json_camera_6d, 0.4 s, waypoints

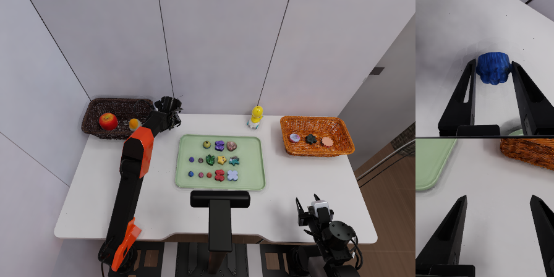R 343 209 795, -4 -62 78, 98 -18 -9, 58. L -181 -74 1087, -9 -4 100, 89 -46 7, 33. Camera 900, 2 -56 -83
{"right": {"position": [0.343, 0.209, 0.795], "rotation": [-0.196, -0.762, -0.618, 0.980, -0.180, -0.088], "gripper": 0.058}, "left": {"position": [-0.181, -0.074, 1.087], "rotation": [-0.454, -0.888, -0.074, 0.886, -0.459, 0.067], "gripper": 0.033}}

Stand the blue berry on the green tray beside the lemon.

{"right": {"position": [0.365, 0.130, 0.842], "rotation": [-0.205, -0.897, -0.392, 0.972, -0.232, 0.022], "gripper": 0.057}, "left": {"position": [-0.148, -0.056, 1.052], "rotation": [-0.778, -0.613, 0.140, 0.620, -0.785, 0.012], "gripper": 0.000}}
